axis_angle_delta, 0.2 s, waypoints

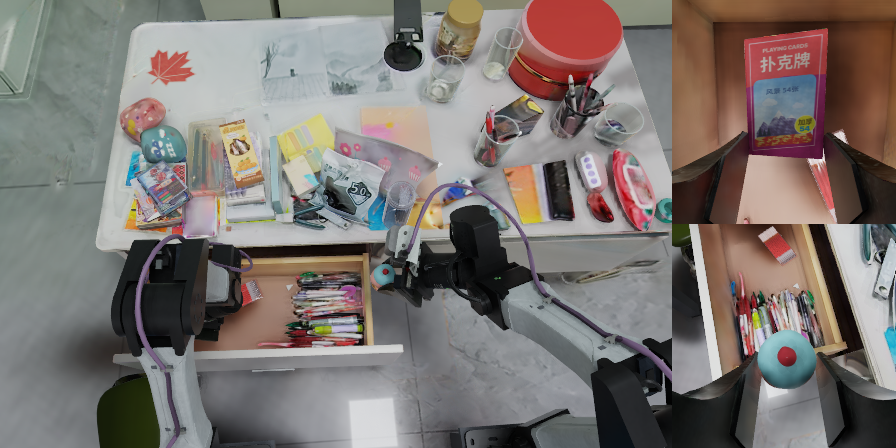R 291 -50 548, 21 85 -47, 97 -25 -1, 43. L 286 334 332, 2 66 -75, 100 -3 0, 59. Camera 56 51 1362, 39 -2 -92, -6 -100 0

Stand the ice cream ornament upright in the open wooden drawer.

right gripper: 0.0
left position: -0.1 0.0 -3.3; rotation: -0.62 0.42 -0.66 0.4; gripper: 1.9
